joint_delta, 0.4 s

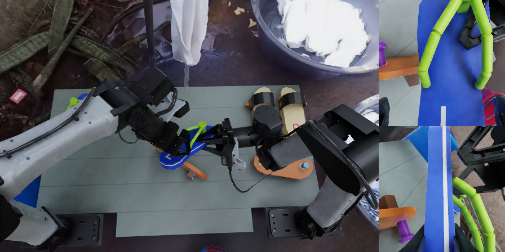R joints 28 114 25 72 -66 -68, 219 -46 229, -8 99 -12, 60 14 79, 20. L joints -44 102 77 -53 28 -14, 210 26 261, -20 -46 -87, -48 -72 49, 94. Camera 55 3 883, 31 -3 -95, -3 -100 2

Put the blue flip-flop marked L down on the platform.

R500500500500500500480 L479511478541499479501
